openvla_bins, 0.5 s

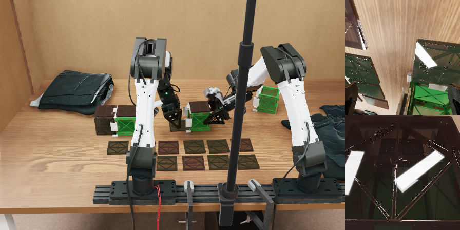R 126 7 1497, -84 48 24, -8 -55 83, 77. L 20 24 1450, 36 87 34, -5 -34 94, 91. Camera 862, 0 -84 -54

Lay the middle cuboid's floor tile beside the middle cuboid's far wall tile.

128 128 128 128 128 128 185 132 137 157 156 126 127 255
